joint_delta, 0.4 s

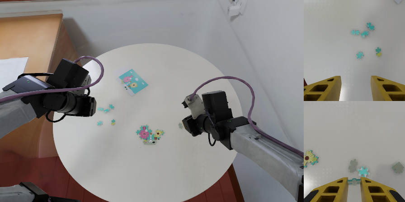R joints 23 87 49 -15 -10 -11, 338 -141 85, 49 38 -78, 60 -80 -2, 14. L joints -22 77 66 -54 -12 -22, 301 223 167, 46 3 -89, 5 -100 -1, 33. Camera -14 -44 704, 56 7 -82, 12 -99 0

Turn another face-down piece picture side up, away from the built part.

R365479302957198380496 L500500500500500500501
